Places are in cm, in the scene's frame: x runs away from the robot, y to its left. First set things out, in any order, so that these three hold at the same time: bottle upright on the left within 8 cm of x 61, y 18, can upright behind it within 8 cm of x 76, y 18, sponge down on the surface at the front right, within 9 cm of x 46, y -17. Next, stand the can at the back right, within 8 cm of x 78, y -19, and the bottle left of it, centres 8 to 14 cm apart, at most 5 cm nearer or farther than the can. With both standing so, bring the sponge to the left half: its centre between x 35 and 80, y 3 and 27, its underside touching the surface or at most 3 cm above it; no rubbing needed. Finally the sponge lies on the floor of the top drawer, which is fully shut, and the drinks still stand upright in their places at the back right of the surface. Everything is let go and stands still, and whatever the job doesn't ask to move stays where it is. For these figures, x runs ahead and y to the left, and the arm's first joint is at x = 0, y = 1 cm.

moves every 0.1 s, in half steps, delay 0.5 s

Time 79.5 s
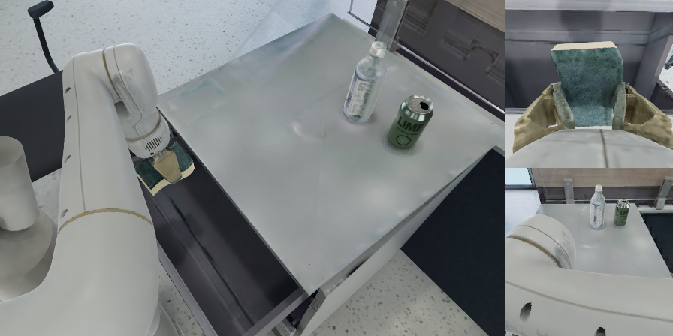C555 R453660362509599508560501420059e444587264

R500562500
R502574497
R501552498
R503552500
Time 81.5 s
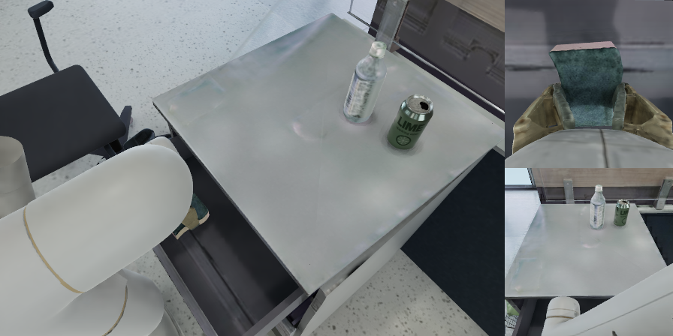C555 R456717363509599509559502420058e452582290

R501512498
R501512498
R498512499
R498510499
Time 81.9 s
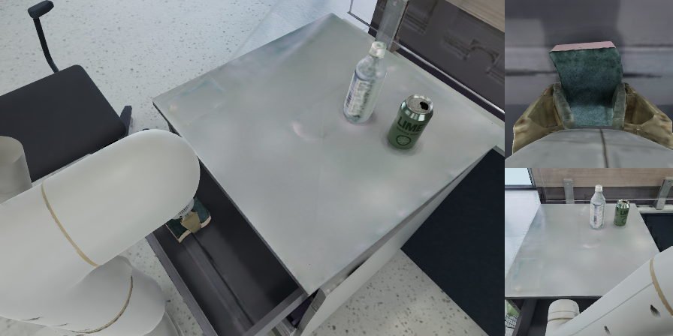C555 R456722363509599509559502420058e454582296

R500508500
R501504498498500499536
R501502498498500499536
R501500498500500500529
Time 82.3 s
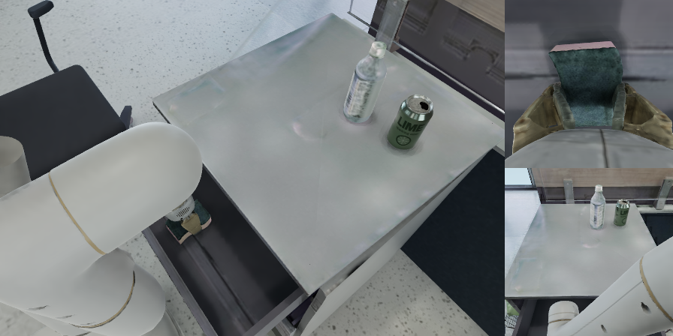C555 R456724363509599509559502420058e455582298

R500500500500500500509
hold
hold
hold
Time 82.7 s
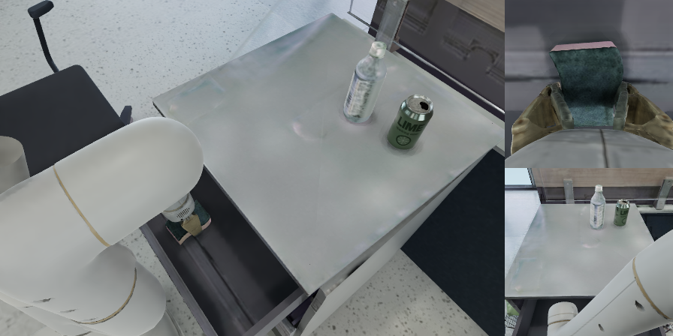C555 R456725363509599508560501420074e455582300

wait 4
R500470500
R500440500
R504408491506502502493
R506392477509502504493
R512386462515502506482
R512390452517500507485
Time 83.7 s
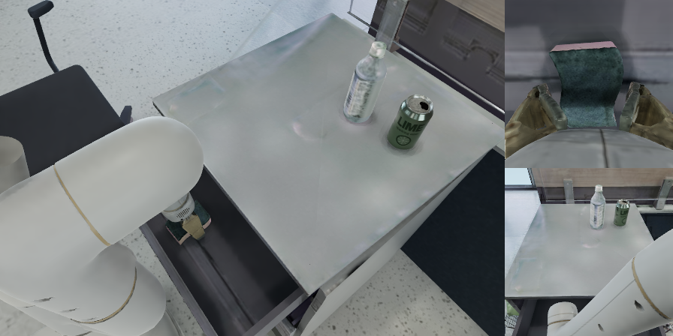C555 R456724363509599507560500420092e454582298

R514404432518502505478
R514418417518502505485
R513448416514502505479
R508474425512502504486e423546407
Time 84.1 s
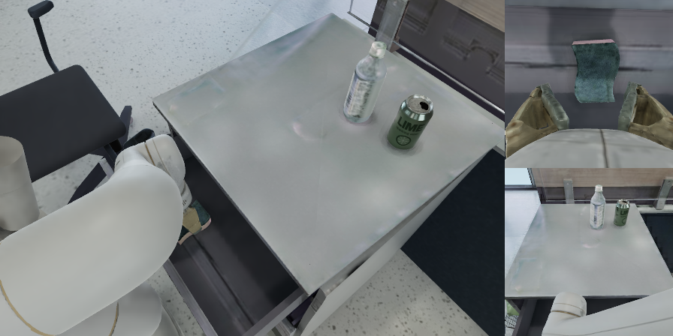C555 R457707358506599509561503421083e447584277

R506488429510502502492e429546423
R507492449507502500500
R506492450507502500486
R504494439508500503486
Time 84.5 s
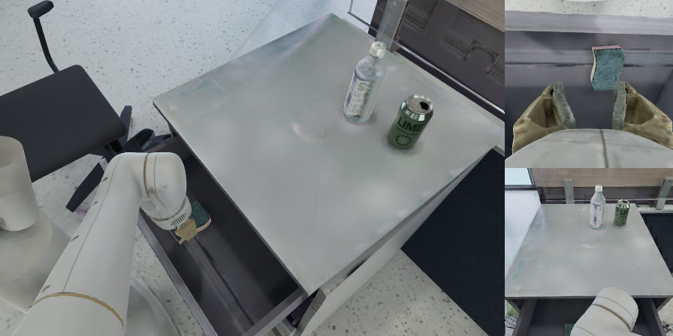C555 R458690344501598518562514422055e431592247

R506494429509500504493
R504494449508502503500
R504494449508502503486
R503496436508500503486
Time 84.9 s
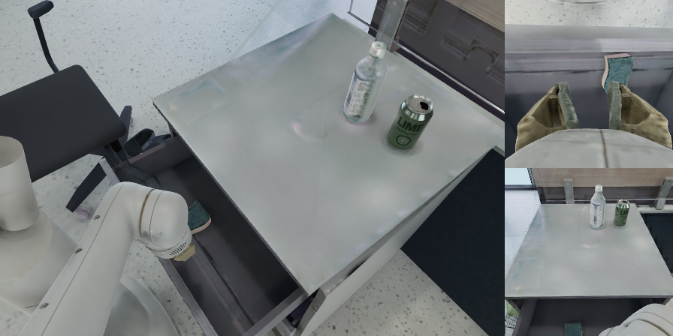C555 R459688331499597524561519423041e419601232

R503496429509502504492
R503496451508502503500
R506496450508500503489
R505498437508500503489
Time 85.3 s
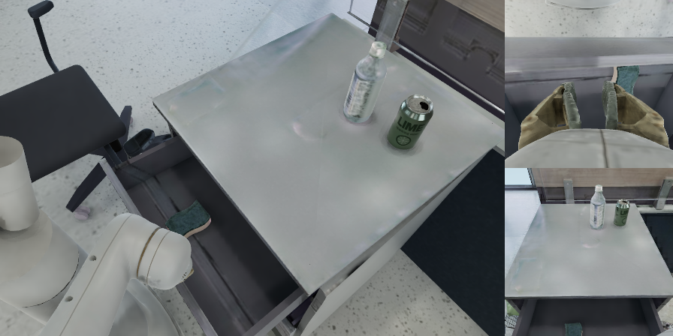C555 R460687319496596528561524425028e411610222

R503496429510502502495
R503496451509502501500
R501522467508502503496
R503550468508498503500
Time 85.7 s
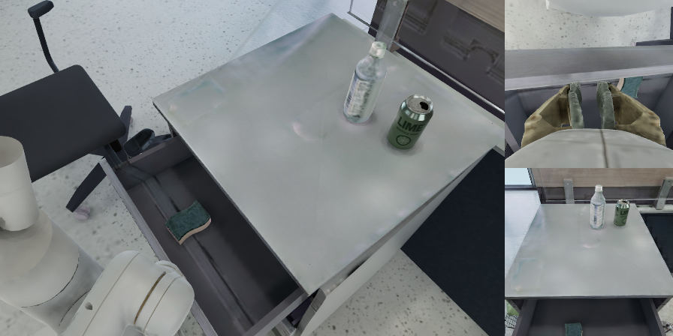C555 R460687307493594532561530426015e402619214

R504562463509500504500
R506564485509500504500
R509568504509500504500
R511554508506498502500
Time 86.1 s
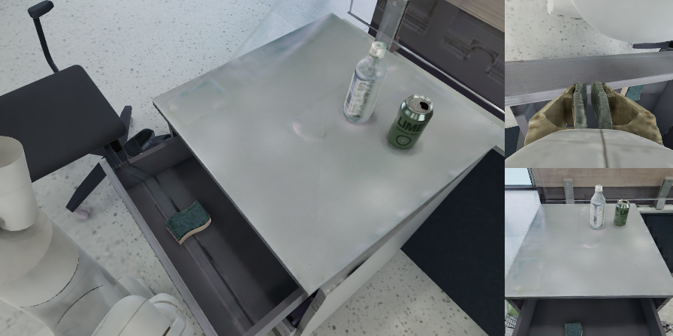C555 R461688295490593537560535428002e394627210

R526530518508498496500
R543514533509500491500
R552506541508500489500
R555502543508498489500
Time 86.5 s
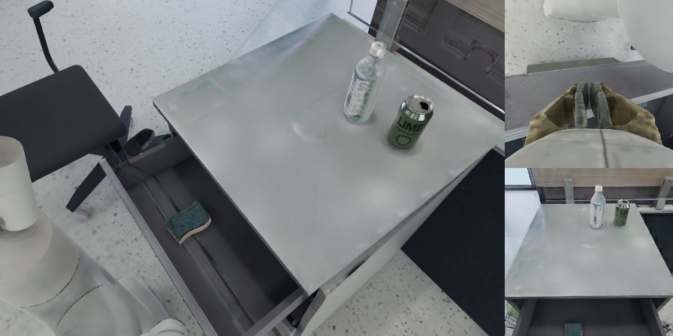C555 R462700291487590542559541430000e394634206

R562498548509498487500
R559496549510500490500
R557496547510500490500
R557496547510500490500
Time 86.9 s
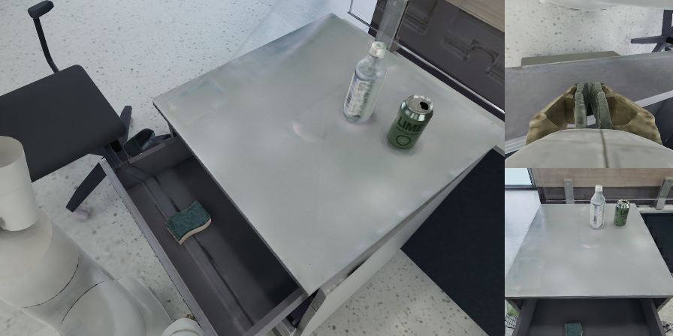C555 R468706295490588546561542433000e401637204

R559496549509500487500
R559496549509498487500e559502510
R557494547510498490500e559504510
R552494544509500491500
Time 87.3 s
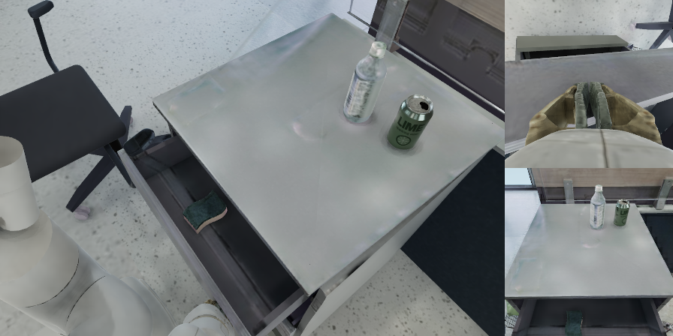C555 R480707304497586551564541435000e412637205

R544494538509500491500
R530494526505500493500
R525496520
R523496519
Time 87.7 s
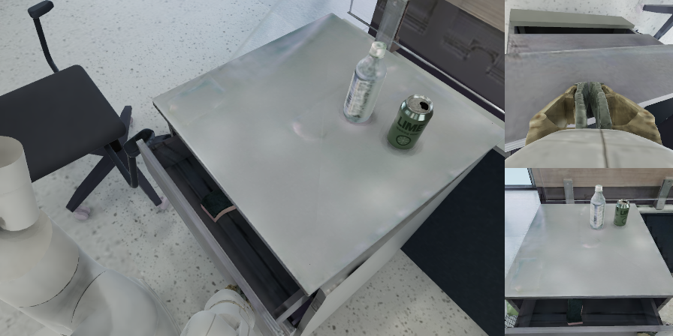C555 R491707312504583556568539438000e422636207

R523496519
R517496514
R514496512
R512496511
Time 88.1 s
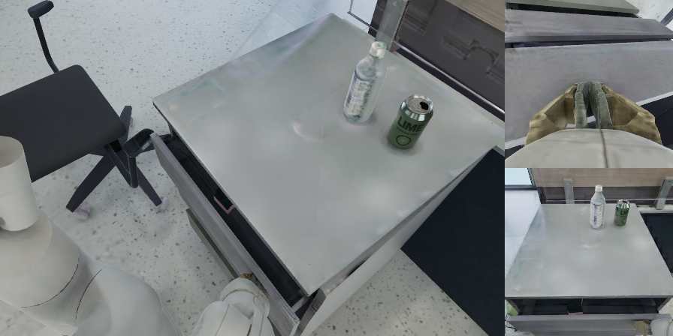C555 R499707318508580559569538439000e430636209

R514496512
R513496509
R513496509
R513496509
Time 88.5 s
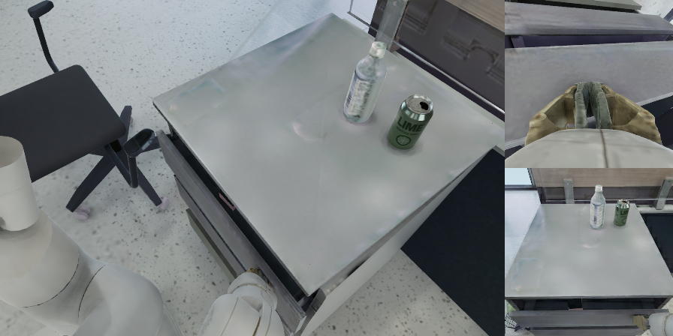C555 R502707321508581559569538439000e434633211

R510496507
R507496505
R507494505
R507494505
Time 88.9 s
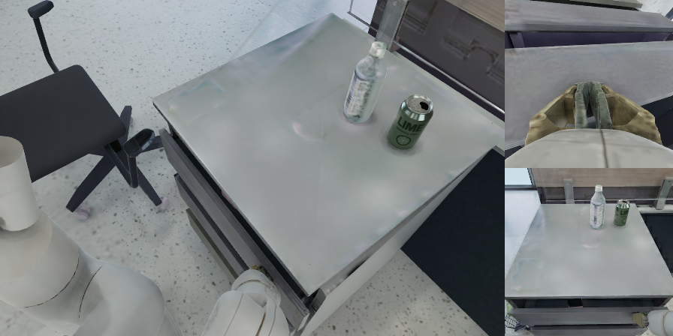C555 R504707322507581559569538439000e436632212

R507494505
R507494505
R507494505
R507494505
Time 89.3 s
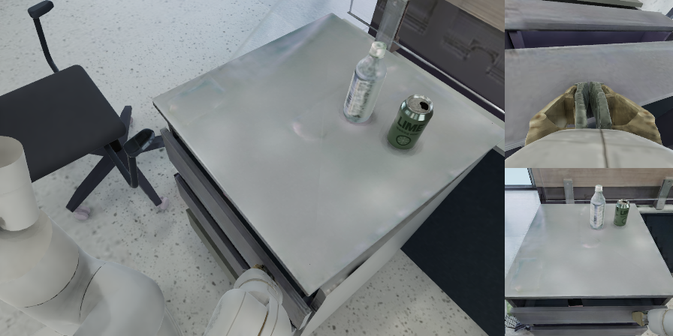C555 R504707323507581559569538439000e436632212

R507494505
R507494505
R507494505
R507494505
R507494505
R507494505
R485484490
R466474476
R449458457501500498540
R446442452501500498540
R460446460502502497540
R473456472502502497540
R488476486501500498540
R498490496501500498540
R500496500501500498525
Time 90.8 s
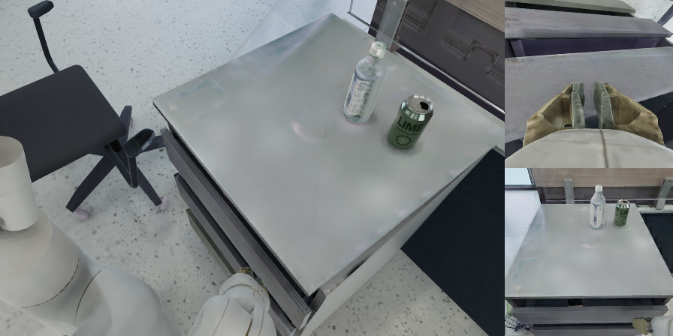C555 R496701318506581559570539440020e428635208

R501496498501500498510
hold
hold
hold
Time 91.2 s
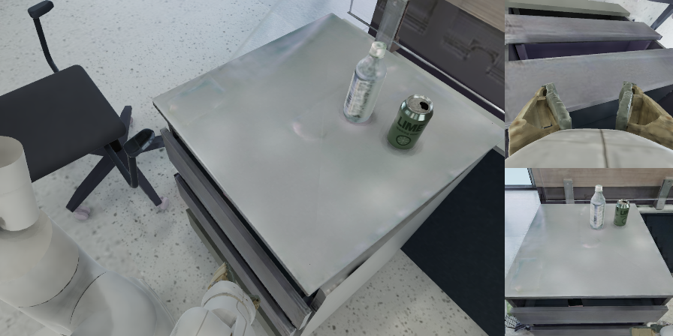C555 R491694313507580559570539440082e418637205

hold
hold
hold
hold
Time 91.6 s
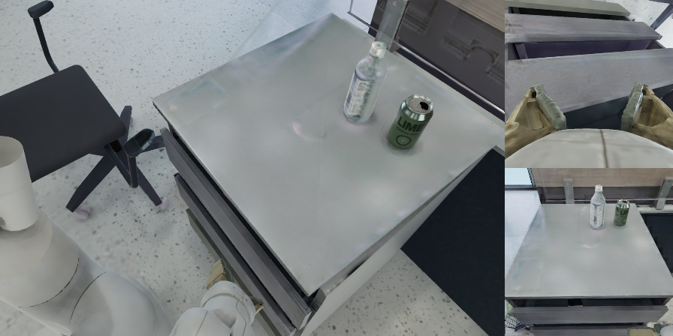C555 R491694313507580560570538440099e418637205

hold
hold
hold
hold
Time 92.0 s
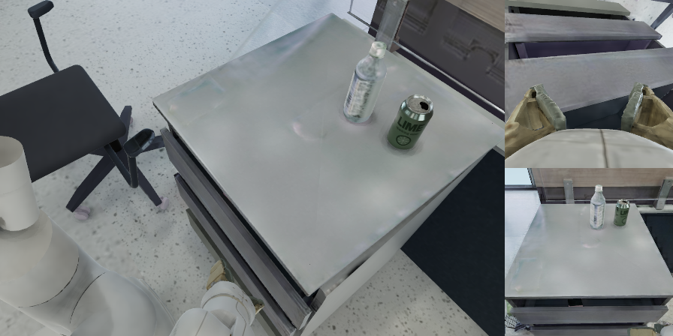C555 R491694313508580560570538440099e418638205

hold
hold
hold
hold
